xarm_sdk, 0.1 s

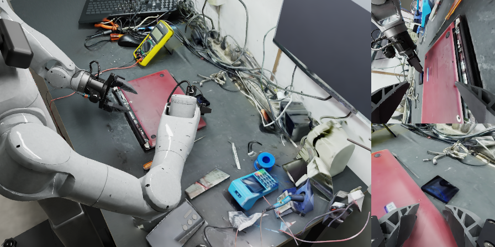R 531 73 35, 48 55 -68, 75 -66 0, 43. L 331 176 78, 71 -59 -38, -46 1 -89, 75. Camera 84 -673 1001, 31 55 -77, 87 -49 0
right.set_servo_cartesian([531.0, 72.8, 34.8, -179.7, -47.3, 48.4])
right.set_gripper_position(466)
left.set_servo_cartesian([330.6, 176.3, 78.1, -113.2, -15.4, -123.4])
left.set_gripper_position(809)

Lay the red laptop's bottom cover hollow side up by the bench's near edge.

right.set_servo_cartesian([531.1, 72.8, 34.8, -179.7, -47.3, 48.3])
right.set_gripper_position(470)
left.set_servo_cartesian([328.8, 175.7, 72.9, -113.5, -15.5, -123.3])
left.set_gripper_position(817)
